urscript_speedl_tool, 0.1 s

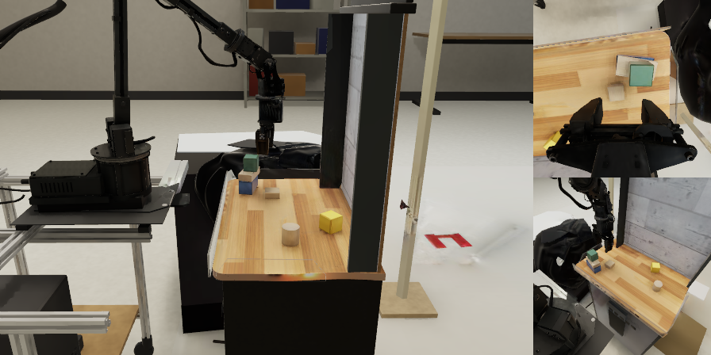R -3 250 870, 0 100 0, 12 0 99, 45. Camera 359, 0 35 94, 100 0 0

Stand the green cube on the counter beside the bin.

speedl(in_tool([0.048, 0.039, 0.000, 0.00, 0.00, 0.00]), a=5)
rq_move(31)
